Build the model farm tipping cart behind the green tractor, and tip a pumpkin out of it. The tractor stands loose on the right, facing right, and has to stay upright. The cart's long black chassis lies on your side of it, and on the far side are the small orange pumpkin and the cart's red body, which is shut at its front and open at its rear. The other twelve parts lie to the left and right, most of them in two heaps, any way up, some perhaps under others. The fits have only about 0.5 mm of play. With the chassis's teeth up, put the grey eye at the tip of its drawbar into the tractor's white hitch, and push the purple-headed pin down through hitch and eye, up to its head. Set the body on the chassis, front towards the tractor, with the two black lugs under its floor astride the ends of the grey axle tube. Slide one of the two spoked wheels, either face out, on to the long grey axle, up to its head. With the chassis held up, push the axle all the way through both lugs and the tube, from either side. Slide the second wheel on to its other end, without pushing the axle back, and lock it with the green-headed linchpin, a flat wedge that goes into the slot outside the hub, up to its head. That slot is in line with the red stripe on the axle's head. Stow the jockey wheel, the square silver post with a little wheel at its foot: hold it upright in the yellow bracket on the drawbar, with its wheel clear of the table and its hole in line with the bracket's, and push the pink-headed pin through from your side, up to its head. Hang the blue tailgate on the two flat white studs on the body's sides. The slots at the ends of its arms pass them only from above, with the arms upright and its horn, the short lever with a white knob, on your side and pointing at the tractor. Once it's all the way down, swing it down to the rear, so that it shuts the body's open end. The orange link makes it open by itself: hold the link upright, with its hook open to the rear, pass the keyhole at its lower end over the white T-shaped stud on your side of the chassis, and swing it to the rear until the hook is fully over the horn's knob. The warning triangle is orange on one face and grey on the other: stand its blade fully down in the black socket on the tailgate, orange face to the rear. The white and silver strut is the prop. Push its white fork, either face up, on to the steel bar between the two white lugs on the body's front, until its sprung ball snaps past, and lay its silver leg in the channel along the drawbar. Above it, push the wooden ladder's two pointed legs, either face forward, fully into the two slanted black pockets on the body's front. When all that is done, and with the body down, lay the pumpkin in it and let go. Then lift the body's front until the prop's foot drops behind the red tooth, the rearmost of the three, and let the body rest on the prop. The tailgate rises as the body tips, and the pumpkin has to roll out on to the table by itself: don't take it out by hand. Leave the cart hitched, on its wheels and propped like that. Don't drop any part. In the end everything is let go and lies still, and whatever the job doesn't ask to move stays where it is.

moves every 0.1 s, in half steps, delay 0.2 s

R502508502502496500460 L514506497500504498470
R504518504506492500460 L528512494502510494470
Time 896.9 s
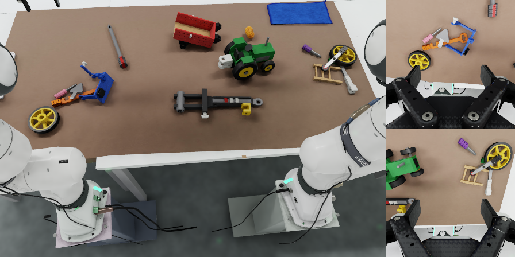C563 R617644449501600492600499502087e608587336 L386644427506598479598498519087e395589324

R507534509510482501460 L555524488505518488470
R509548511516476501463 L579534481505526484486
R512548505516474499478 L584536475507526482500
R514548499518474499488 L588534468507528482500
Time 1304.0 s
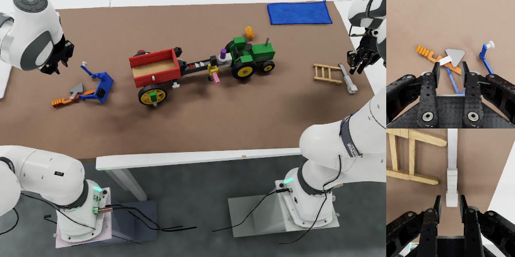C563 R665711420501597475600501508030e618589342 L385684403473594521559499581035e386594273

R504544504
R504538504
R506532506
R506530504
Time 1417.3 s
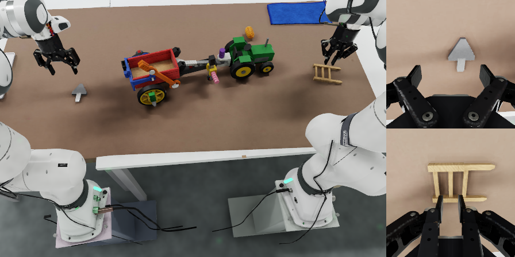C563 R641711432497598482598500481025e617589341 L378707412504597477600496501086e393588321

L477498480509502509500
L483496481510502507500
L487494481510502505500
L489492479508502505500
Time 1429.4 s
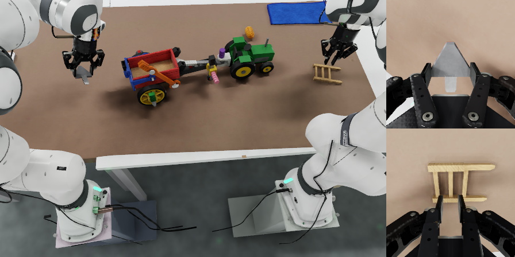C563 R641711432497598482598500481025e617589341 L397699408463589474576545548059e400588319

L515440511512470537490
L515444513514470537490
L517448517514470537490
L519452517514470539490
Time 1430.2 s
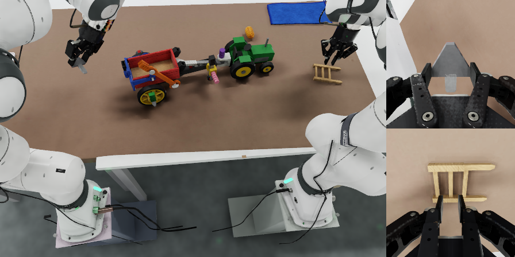C563 R641711432497598482598500481025e617589341 L400679406438574473534557575059e404589320

L556488532516476539490
L560494532518476537490
L564502532518478537490
L566508532520478537490
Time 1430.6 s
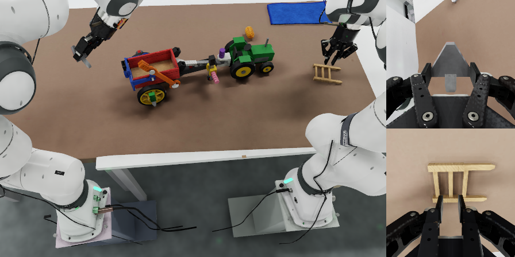C563 R641711432497598482598500481025e617589341 L405674407429564472515553584059e407590326

L568514532519480539490
L568518532519480539490
L570520533521482539490
L570522533521482539490
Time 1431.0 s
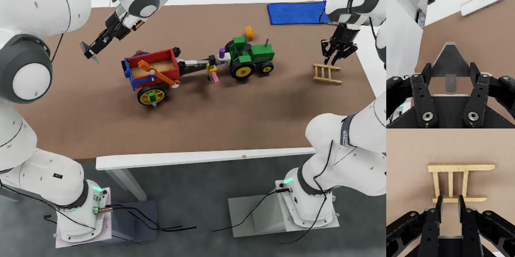C563 R641711432497598482598500481025e617589341 L414671409419551472493539592059e413595336

L570524531521484539490
L570524531524486538490
L568524530524488538490
L566524528524488538490
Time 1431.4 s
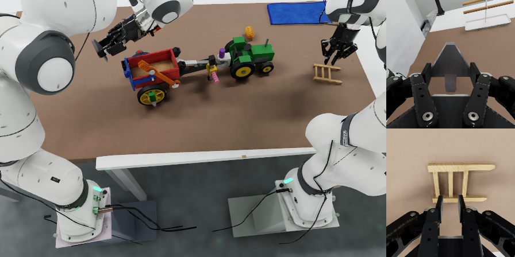C563 R641711432497598482598500481025e617589341 L422671411412539473481524595059e419601345

L548524525514490527490
L541532523511492521490
L535536522509492517490
L523532518503494512490
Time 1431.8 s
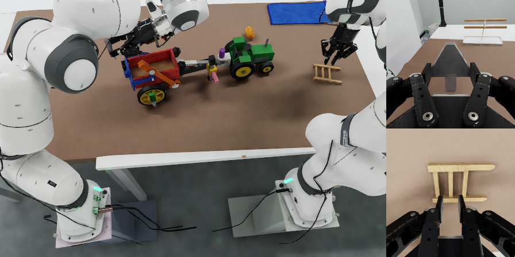C563 R641711432497598482598500481025e617589341 L431671413407526474474504596059e428609351

L517536515499496508490
L513540513496496504490
L509542511494496502490
L507544510492496499490
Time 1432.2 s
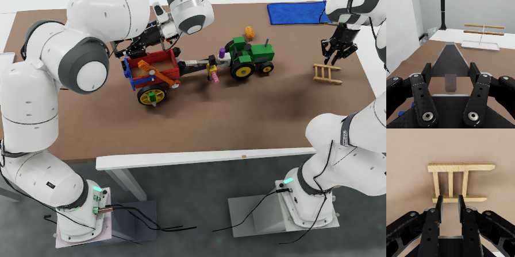C563 R641711432497598482598500481025e617589341 L433673414406522474472498596059e431613354

L507546510492498499490
L507544509492498499490
L507544509492498499490
L507544509492498497490
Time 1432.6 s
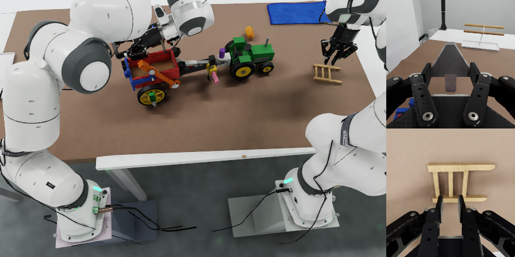C563 R641711432497598482598500481025e617589341 L433674415406521473472497596059e432614354

L507542509492498497490
L507538509492498497490
L507536509494498496490
L507536509494498496490
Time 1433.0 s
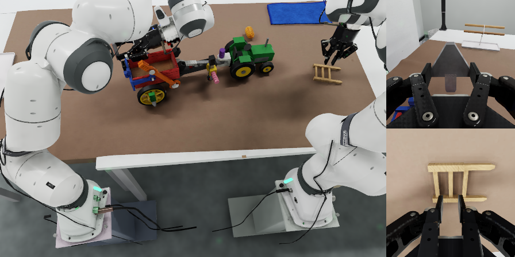C563 R641711432497598482598500481025e617589341 L433676415406520473472497596059e433615355

L507534509492498495490
L507534509492498495490
L508532507492498495490
L506526504492498495490
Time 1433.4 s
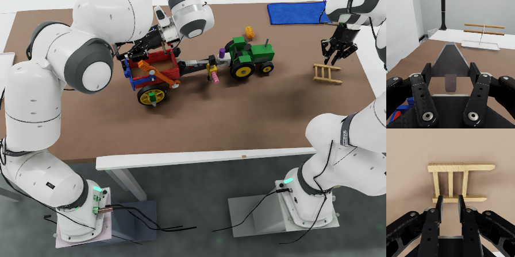C563 R641711432497598482598500481025e617589341 L433676415406520473472497596059e433615355

L506514500492498495490
L504504498494498496490
L502496496
L500492496
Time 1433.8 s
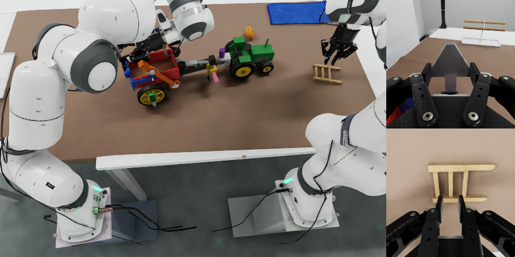C563 R641711432497598482598500481025e617589341 L434681416406520472472500596059e434618357

L498492496
L496494494
L496494494
L496494494
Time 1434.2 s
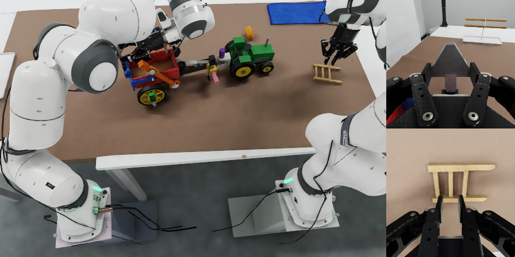C563 R641711432497598482598500481025e617589341 L435681416407522472471501596059e434618357

L494494494
L494494496
L496494496
L496496496
L496498496
L496500496
L496502498
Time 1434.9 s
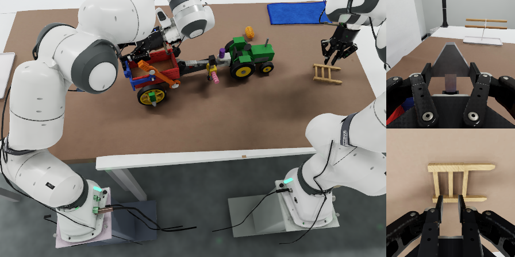C563 R641711432497598482598500481025e617589341 L435680416407522471471501596059e434618357

hold
hold
hold
hold
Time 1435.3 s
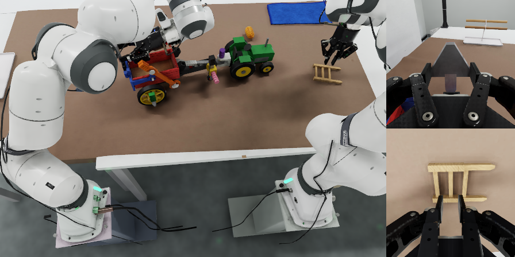C563 R641711432497598482598500481025e617589341 L434680415407521471471501596059e434617357

hold
hold
hold
hold
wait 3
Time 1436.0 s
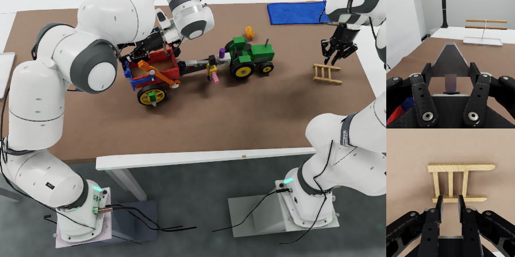C563 R641711432497598482598500482025e617589341 L434680416407521471471501596059e434617357

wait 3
L500502500
L500504500
L500508500
L500512498
L500514498
L502514498
L502516498e512506495
L502516498e514506495
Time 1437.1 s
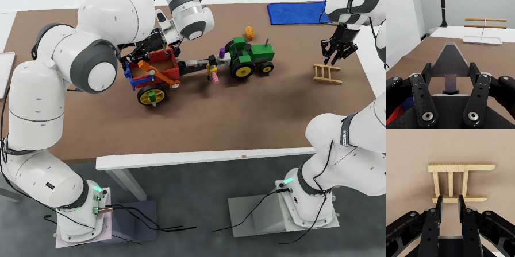C563 R641711432497598482598500482025e617589341 L434681416406521472472501596059e434617357

L504514498
L504510498
L504510498
L502508498
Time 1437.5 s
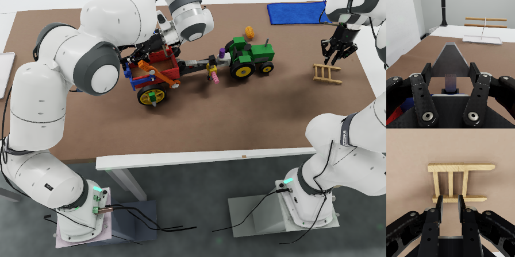C563 R641711432497598482598500482025e617589341 L434682416406521472471500596059e435617356

L502508498
L502506500
L502506500
L502506500
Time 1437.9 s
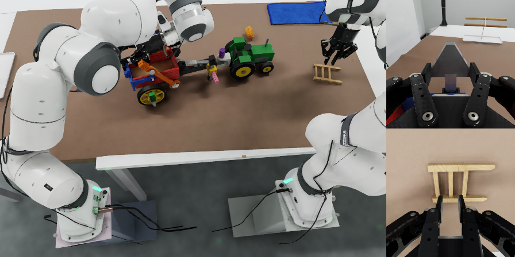C563 R641711432497598482598500482025e617589341 L434683416406522472471501596059e436618356

L502504500
L502504500
L502504502
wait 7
L502500502
L502502500
L502504500
L500508500502498502490
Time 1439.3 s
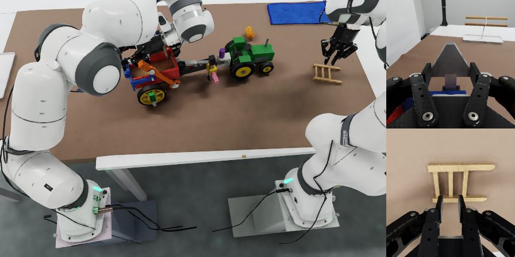C563 R641711432497598482598500482025e617589341 L434684416406521472471501596059e436618356

L500512500
L500514500
L500516500
L500514500e514508497
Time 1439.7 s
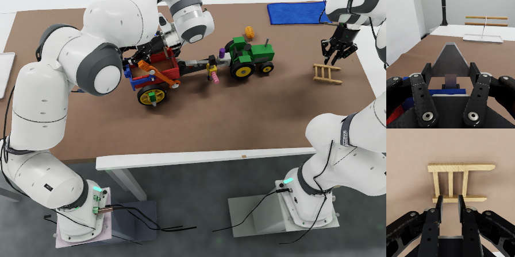C563 R641711432497598482598500482025e617589341 L435685416406521471471501596059e436619357

L500512500e514506495
L500508498
hold
hold
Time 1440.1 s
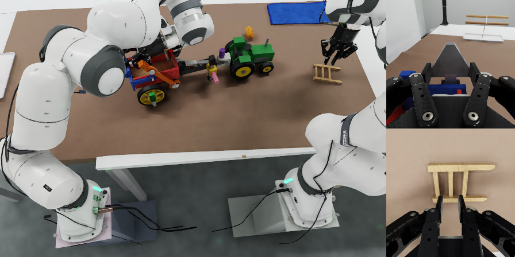C563 R641711432497598482598500482025e617589341 L435687416406520471471500596059e438620357

hold
hold
R492492501 L500502500500500498518
R482484505 L500502500500500498518
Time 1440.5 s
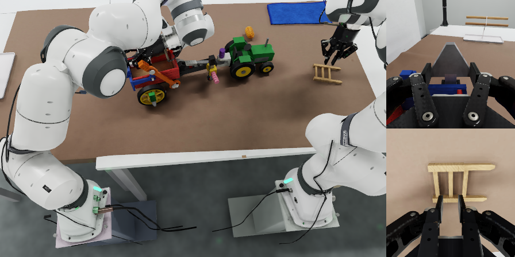C563 R641711432497598482598500482025e617589341 L435687416406520471470500596059e438620356

R468480506 L500502500500500500518
R455478509 L500500500500500500514
R458494505
R466512500
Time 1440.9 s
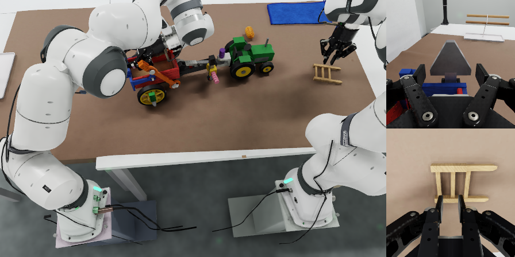C563 R639710433497598483598500483025e616589341 L435688416407521471470500595077e438620356

R478528497 L500492500
R486542493 L500486500
R492552495 L500470500e507490484
R494556500 L500454500e505484480
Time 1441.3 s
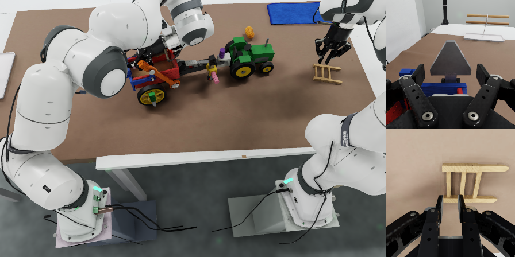C563 R635712433497598482599500483025e616589342 L435688416407521471470500595078e439620356

R496556502 L500432498
R498552502 L500416496
R500546504 L495408492493502491500
R500542504 L486404493487504487500
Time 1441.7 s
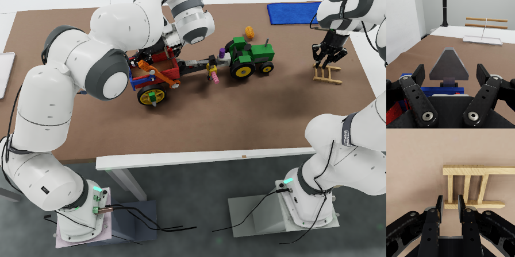C563 R635718432496598482598501483025e618590343 L435684416406520471470498595078e439619354

R500534504 L475408488481508477500
R500528504 L465412484476510470500
R502520504 L449422477470512464500
R502514504 L438436468469514460500
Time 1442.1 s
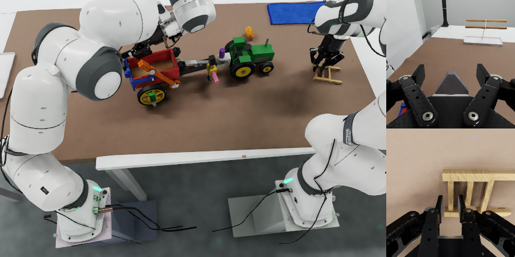C563 R634723432495598482598502483025e621591346 L435671416408527471472507596078e435613350

R502512504 L428454461469518458500
R504510504 L423464457469520456500
R502510502 L419476451471524458500
R500508500 L417482447471526458500
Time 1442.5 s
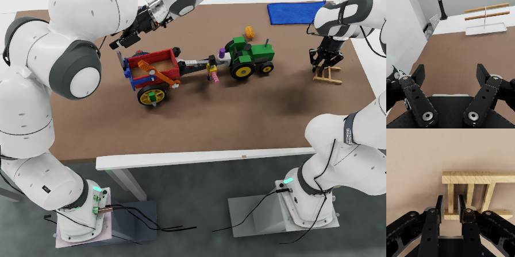C563 R634724432496598482598501482025e621592346 L430663414413539471479524595078e428604344

R500504500 L418490443473528458500
L418494443475528458500
L416498442477530460500
L416498442477530460500
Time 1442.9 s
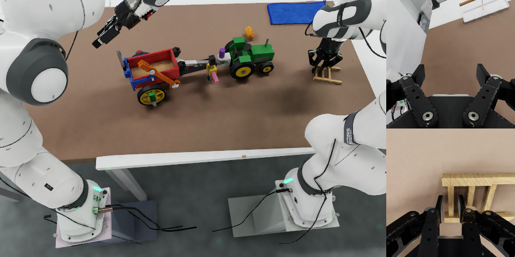C563 R634725432497598482598500481025e622592347 L420661410420553473496540592078e416595334

L416500440477532460500
L418502441479534461500
L420504443481536461500
L422506443482536461500
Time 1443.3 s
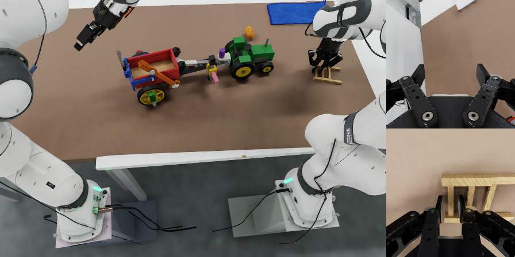C563 R634725432497598482598500481025e622592347 L410660405429566476517550585078e405589321

L422508443484538461500
L424510443484538461500
L426516443486540461500
L428520443488540461500
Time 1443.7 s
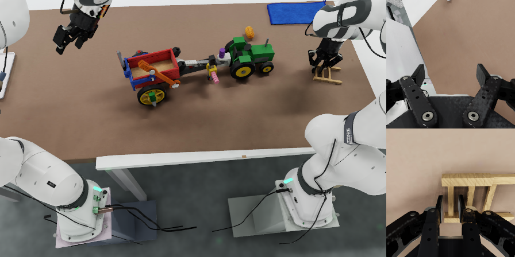C563 R634725432497598482598500481025e622592347 L398661400441578479543552574078e394587306

L433530446490542461500
L439538448492542461500
L449550453494542464500
L457558455496540466500
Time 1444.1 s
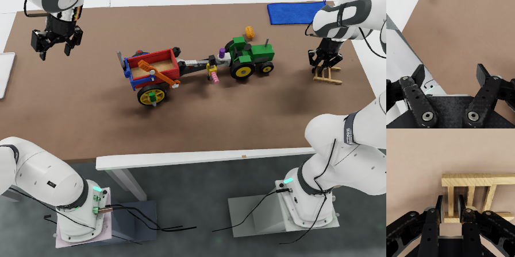C563 R634725432497598482598500481025e622592347 L389663395453586482562547563078e386588295

L470564462498534474500
L482562467499526482500e474522438
L492550473501520490500e487516453
L497540480502514496500
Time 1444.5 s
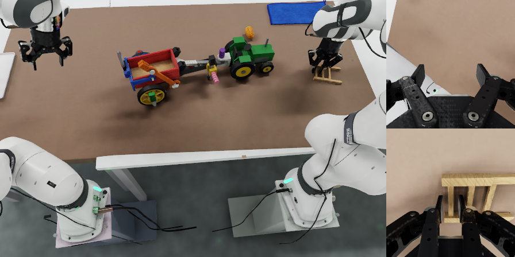C563 R634725432497598482598500481025e622592347 L383672392465593486578537550078e378591287

L497532484502510498500
L495526486502508498500
L491516485502508500500
L489514487502506500500
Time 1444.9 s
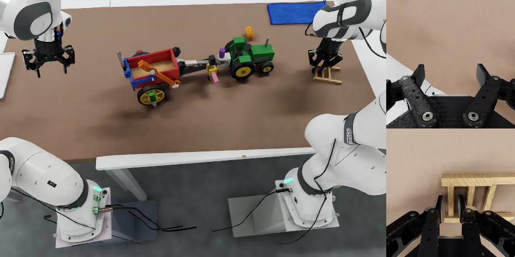C563 R634725432497598482598500481025e622592347 L383679390468594487582534546078e377592285

L489514489504506500500
L489516489504506500500
L489516489504506502500
L489516487502506502500
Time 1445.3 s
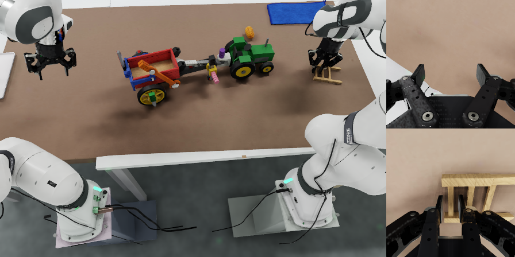C563 R634725432497598483598500481025e622592347 L384681390469594487583533546078e377592285

L489510489502506504500
L487504491502506504500
L487502491504504504500
L486500493504504504500
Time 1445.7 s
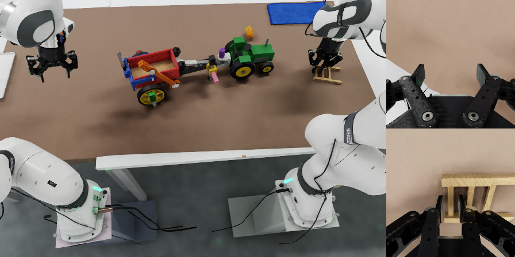C563 R634725432497598483598500481025e622592347 L384683390470594487583533545078e377592285

L486500493504504504500
L486498493504504504500
L486498493504504504500
L488496493504506504500
L490494495502506504500
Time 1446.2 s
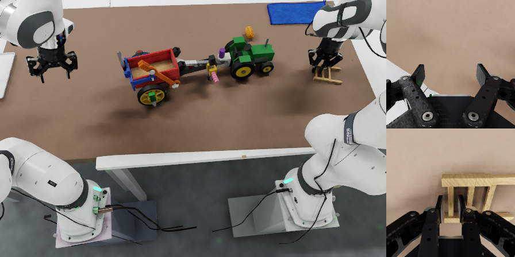C563 R634725432497598483598500481025e622592347 L383684389470594487583533546078e377592284

L494494498
L496496500
hold
hold
